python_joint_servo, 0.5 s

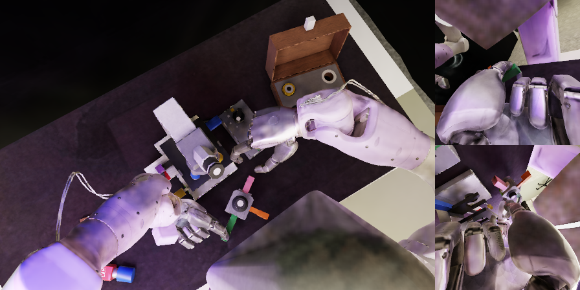R joints 12 -54 71 121 -121 34 22, 307 -89 160, -22 50 -84, -88 -47 -5, 33, tips -56 -74 198, -52 -112 197, -28 -76 100, -9 -79 93, 10 -87 83. L joints 105 -15 -59 91 7 40 -18, 195 49 84, -94 -33 -6, 1 15 -99, 20, tips -47 82 195, -47 111 195, -23 75 103, -3 77 97, 16 85 87. Camera 247 38 952, 17 -11 -98, -54 -84 0
right.servo_j([0.214, -0.945, 1.236, 2.107, -2.110, 0.600, 0.379])
right.gripper.move(0.033)
right.move_thumb(-0.056, -0.074, 0.198)
right.move_index(-0.052, -0.112, 0.197)
right.move_middle(-0.028, -0.076, 0.100)
right.move_ring(-0.009, -0.079, 0.093)
right.move_little(0.010, -0.087, 0.083)
left.servo_j([1.825, -0.270, -1.027, 1.596, 0.123, 0.700, -0.321])
left.gripper.move(0.020)
left.move_thumb(-0.047, 0.082, 0.195)
left.move_index(-0.047, 0.111, 0.195)
left.move_middle(-0.023, 0.075, 0.103)
left.move_ring(-0.003, 0.077, 0.097)
left.move_little(0.016, 0.085, 0.087)

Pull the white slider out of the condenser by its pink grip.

right.servo_j([0.257, -0.998, 1.167, 2.133, -2.172, 0.652, 0.407])
right.gripper.move(0.032)
left.gripper.move(0.005)
left.move_thumb(-0.047, 0.081, 0.195)
